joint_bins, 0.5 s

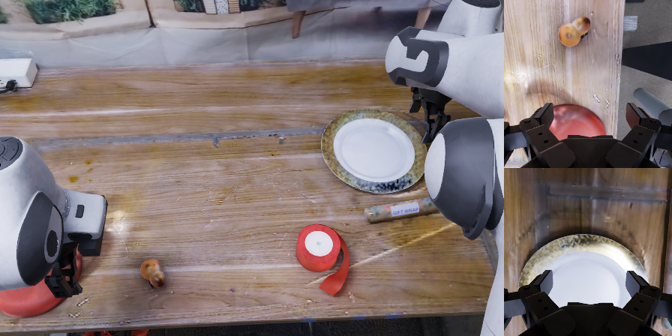R joints -8 40 -8 -88 6 128 25, 685 -425 106, 0 0 -100, -100 -4 0, 85. L joints 1 -14 4 -160 1 146 50, 372 283 143, 0 -1 -100, -100 1 0, 85. Camera 33 0 899, 57 -4 -82, -6 -100 0

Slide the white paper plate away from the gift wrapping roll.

127 133 129 134 128 127 128 255 128 128 128 128 128 128 128 255
